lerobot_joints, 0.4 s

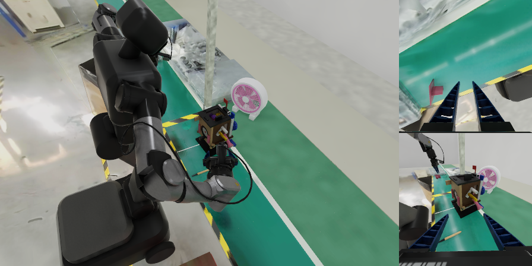R joints 21 -75 8 -91 19 -62 -34, 270 -288 195, 40 86 -33, 91 -41 3, 85. L joints 14 96 -13 -90 -77 -50 -55, 251 542 127, 13 -4 -99, -41 -91 -2, 29. Camera -130 -892 1081, 31 62 -73, 90 -43 1
{"right_j1.pos": 21.3, "right_j2.pos": -75.3, "right_j3.pos": 7.7, "right_j4.pos": -91.3, "right_j5.pos": 19.4, "right_j6.pos": -61.7, "right_j7.pos": -33.8, "right_grip.pos": 84, "left_j1.pos": 13.7, "left_j2.pos": 95.9, "left_j3.pos": -12.6, "left_j4.pos": -90.0, "left_j5.pos": -76.7, "left_j6.pos": -50.0, "left_j7.pos": -54.9, "left_grip.pos": 29}

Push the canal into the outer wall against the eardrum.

{"right_j1.pos": 21.3, "right_j2.pos": -75.3, "right_j3.pos": 7.7, "right_j4.pos": -91.3, "right_j5.pos": 19.4, "right_j6.pos": -61.7, "right_j7.pos": -33.8, "right_grip.pos": 85, "left_j1.pos": 9.2, "left_j2.pos": 92.4, "left_j3.pos": -15.4, "left_j4.pos": -78.6, "left_j5.pos": -90.8, "left_j6.pos": -48.8, "left_j7.pos": -47.1, "left_grip.pos": 30}
